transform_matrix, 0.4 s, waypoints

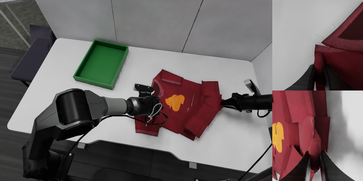R 366 -365 69, 18 61 -77, -9 -77 -63, 12. L 294 29 30, 32 29 -90, 11 -96 -27, 12. Camera 18 -21 708, 47 9 -88, 18 -98 0
right matrix: 0.979 -0.089 0.184 0.366 -0.184 -0.773 0.608 -0.365 0.088 -0.629 -0.773 0.069; gripper: 0.012
left matrix: 0.941 0.106 0.321 0.294 0.008 -0.957 0.291 0.029 0.338 -0.271 -0.901 0.030; gripper: 0.012

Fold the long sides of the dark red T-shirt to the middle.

right matrix: 0.974 -0.078 0.214 0.371 -0.192 -0.783 0.591 -0.371 0.121 -0.617 -0.778 0.076; gripper: 0.000
left matrix: 0.941 0.107 0.322 0.294 0.010 -0.957 0.290 0.029 0.339 -0.270 -0.901 0.030; gripper: 0.000
